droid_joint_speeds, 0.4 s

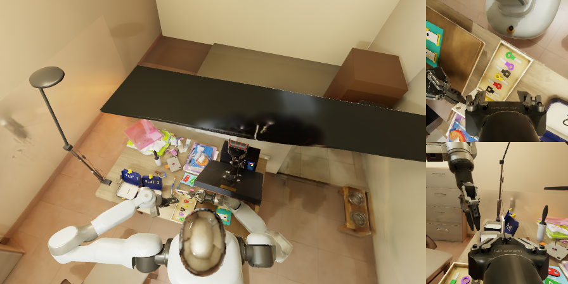R joints -59 61 -13 100 19 0 -35, 377 121 168, 26 96 -13, 97 -25 6, 3. L joints 27 -3 35 -132 33 -23 47, 317 205 153, 20 -35 -91, -19 90 -39, 70. Camera -101 -20 1455, 56 -2 -83, -2 -100 1

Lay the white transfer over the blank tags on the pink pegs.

[-0.08, -0.21, 0.00, 0.15, -0.45, 0.48, 0.14, 1.00, -0.09, -0.05, -0.08, 0.24, -0.83, -0.01, 0.33, 0.55]
